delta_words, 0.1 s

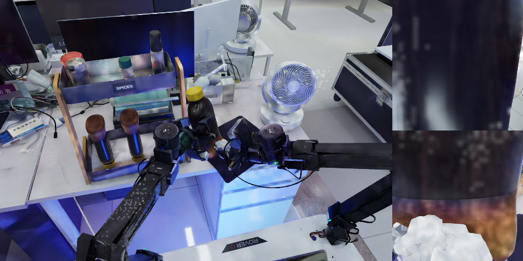R 86 628 583, -79 35 51, 54 -1 84, 44. L 14 537 620, 52 1 85, -81 31 49, 56. Camera 867, 0 69 73, 100 0 0

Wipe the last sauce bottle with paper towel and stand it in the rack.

R left 8 up 25 away 5 tipaway 0 close 44 L right 3 down 3 near 1 tipnear 1 cw 1 tipright 2 close 40
